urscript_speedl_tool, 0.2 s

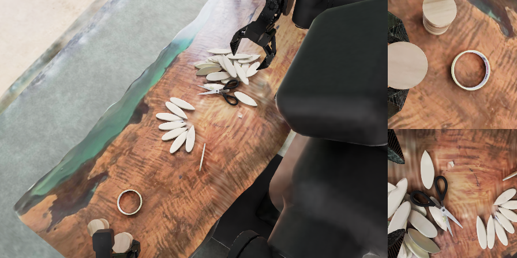R 181 859 481, -25 91 -34, -80 0 60, 95. L -230 938 -128, -3 95 32, 100 1 8, 56. Camera 985, 0 96 27, 100 0 0

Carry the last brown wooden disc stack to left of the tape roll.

speedl(in_tool([0.000, 0.000, 0.000, 0.00, 0.00, 0.00]), a=5) # right
rq_move(0) # right
speedl(in_tool([-0.056, -0.024, 0.104, 0.06, -0.01, -0.18]), a=5) # left
rq_move(215) # left
